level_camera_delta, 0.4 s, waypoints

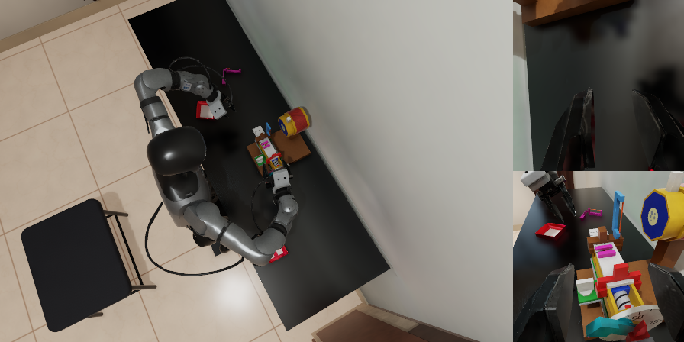R 56 1079 336, -26 21 94, 96 -1 27, 58. L -103 1150 565, 55 81 -21, -80 44 -40, 30. Camera 1257, 0 96 28, 100 0 0

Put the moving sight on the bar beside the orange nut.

R500500500500500500501 L497504529517503510498
